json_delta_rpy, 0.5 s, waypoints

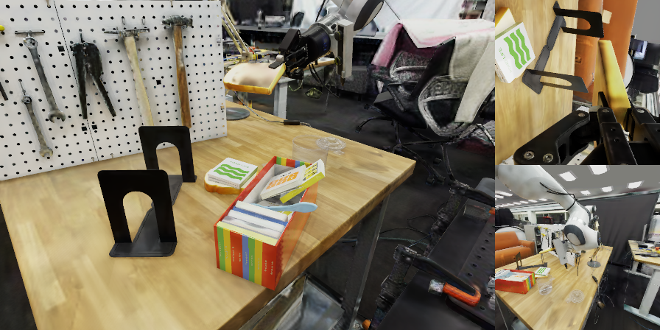R 617 -6 258, 4 95 -32, -5 33 94, 15. Camera 132 528 392, 65 -59 -48, -68 -74 -1

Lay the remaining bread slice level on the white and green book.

{"arm": {"position": {"x": -11.6, "y": 79.2, "z": -114.1}, "rotation": {"roll": -10.0, "pitch": 3.4, "yaw": 14.0}, "grip": 0.01}}
